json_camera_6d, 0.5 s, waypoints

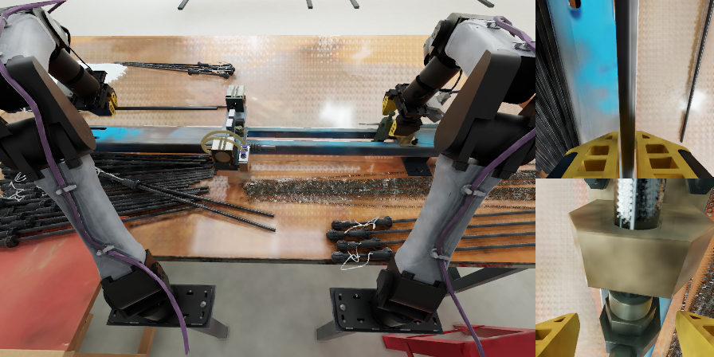R 334 -153 636, -17 45 88, 2 89 -46, 63. L -422 -186 632, 3 31 95, 2 -95 31, 7. Camera 551, -1 -61 -80
{"right": {"position": [0.334, -0.153, 0.636], "rotation": [0.986, 0.058, 0.158, 0.021, 0.890, -0.455], "gripper": 0.063}, "left": {"position": [-0.422, -0.186, 0.632], "rotation": [-0.999, -0.006, 0.034, 0.016, -0.952, 0.305], "gripper": 0.007}}

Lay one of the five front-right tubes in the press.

{"right": {"position": [0.334, -0.153, 0.637], "rotation": [0.986, 0.059, 0.159, 0.020, 0.889, -0.457], "gripper": 0.064}, "left": {"position": [-0.418, -0.172, 0.658], "rotation": [-1.000, -0.016, 0.011, 0.019, -0.924, 0.381], "gripper": 0.000}}
